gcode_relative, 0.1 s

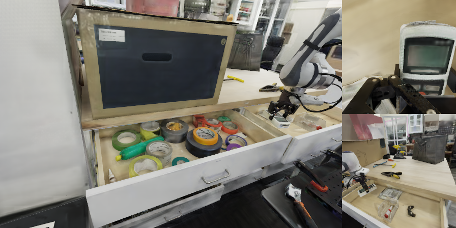R 465 -150 -76, 9 -4 -100, 37 93 0, 65. Camera 33 704 313, 78 -41 -48, -42 -90 9

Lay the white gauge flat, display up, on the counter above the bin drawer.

G91 G1 X-0.3 Y3.3 Z17.3 A0.1 B-0.1 C0.7 S24.7
